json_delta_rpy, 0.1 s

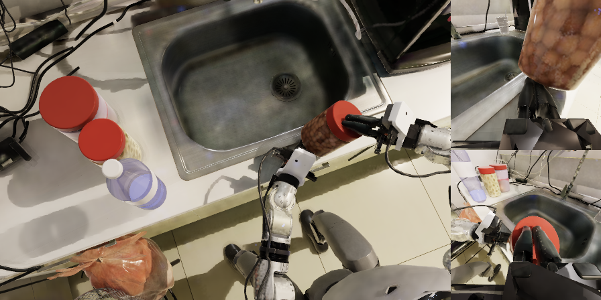R 344 -148 141, 78 54 -32, 57 -82 0, 0. L 366 -86 14, 53 -81 -24, -84 -54 0, 0. Camera 271 193 841, 21 -12 -97, -51 -86 0

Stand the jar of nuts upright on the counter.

{"right": {"position": {"x": 0.0, "y": -1.5, "z": 6.3}, "rotation": {"roll": -0.1, "pitch": -0.1, "yaw": -0.1}}, "left": {"position": {"x": 0.7, "y": 0.9, "z": 0.1}}}
